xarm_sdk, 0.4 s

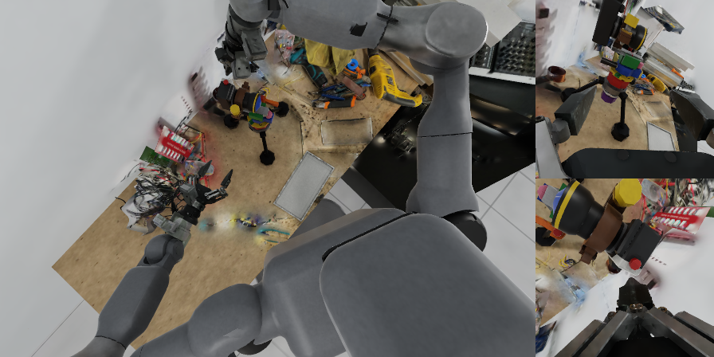R 579 49 336, 7 30 -95, 0 95 30, 0. L 355 172 249, 59 -79 -13, -68 -59 44, 87. Camera 172 95 1094, 11 -5 -99, -39 -92 0
right.set_servo_cartesian([579.0, 48.6, 335.8, 162.6, 3.6, 178.7])
right.set_gripper_position(0)
left.set_servo_cartesian([354.9, 171.5, 248.8, 107.2, -62.9, 21.5])
left.set_gripper_position(840)

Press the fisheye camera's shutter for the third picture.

right.set_servo_cartesian([566.8, 54.8, 342.0, 165.0, 6.9, 179.1])
left.set_servo_cartesian([354.8, 171.5, 248.7, 107.2, -62.9, 21.5])
left.set_gripper_position(846)
